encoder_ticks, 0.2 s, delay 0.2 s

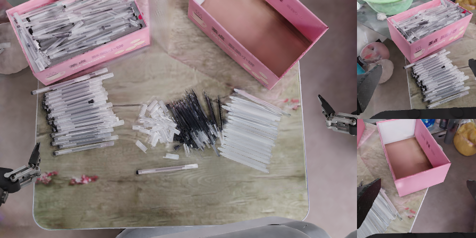R joints -115 77 74 135 18 -31 -41, 302 -336 261, 79 19 -59, 25 -97 3, 100. L joints 118 -72 -70 -135 -25 28 35, 304 320 263, 79 -24 -57, -28 -96 2, 100. Camera 139 20 1204, 16 -3 -99, -17 -99 0
743,2929,2892,3585,2254,1697,1584,100,3389,1223,1248,507,1762,2370,2442,100

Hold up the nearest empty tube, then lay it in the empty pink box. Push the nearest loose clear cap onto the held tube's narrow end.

744,2838,2792,3619,2323,1579,1735,49,3347,1324,1314,495,1767,2497,2413,49
